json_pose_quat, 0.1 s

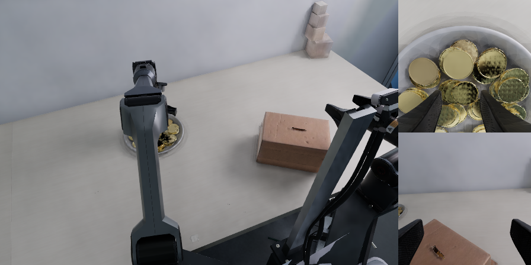R 181 -275 220, 98 15 -17, 13 -99 -9, 100. L 482 191 34, 4 -3 -100, -54 -84 0, 43. Camera -261 315 759, 64 -25 -72, -36 -93 0
{"right": {"position": [0.181, -0.275, 0.220], "rotation": [0.079, -0.763, -0.020, -0.641], "gripper": 0.100}, "left": {"position": [0.482, 0.191, 0.034], "rotation": [0.008, 0.959, -0.283, 0.025], "gripper": 0.043}}

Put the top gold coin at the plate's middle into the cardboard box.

{"left": {"position": [0.482, 0.190, 0.032], "rotation": [0.008, 0.958, -0.284, 0.024], "gripper": 0.042}}
